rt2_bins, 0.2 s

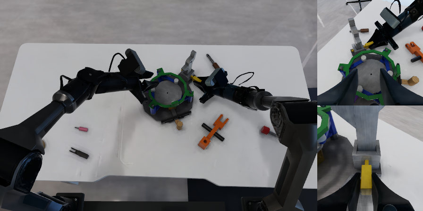R 460 -129 31, 55 70 -46, 79 -62 -1, 13. L 377 41 188, 38 -72 -58, -88 -47 0, 30. Camera 2 1 852, 40 2 -92, 2 -100 -1

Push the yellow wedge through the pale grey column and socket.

0 128 128 128 128 128 128 255 128 128 128 128 128 128 170
